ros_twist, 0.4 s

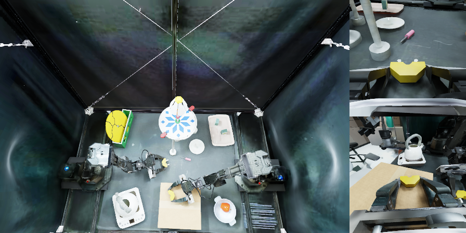R -124 7 99, -33 90 -29, 94 34 0, 53. L 64 52 23, 22 -90 -37, -97 -24 1, 54. Camera -204 -2 1250, 43 0 -90, 1 -100 1

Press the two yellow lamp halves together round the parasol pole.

right_twist: {linear: {x: -0.001, y: -0.001, z: 0.002}, angular: {x: 0.01, y: -0.01, z: 0.00}}
right_gripper: {position: 0.013}
left_twist: {linear: {x: 0.064, y: 0.047, z: 0.098}, angular: {x: 0.01, y: -0.01, z: 0.30}}
left_gripper: {position: 0.013}
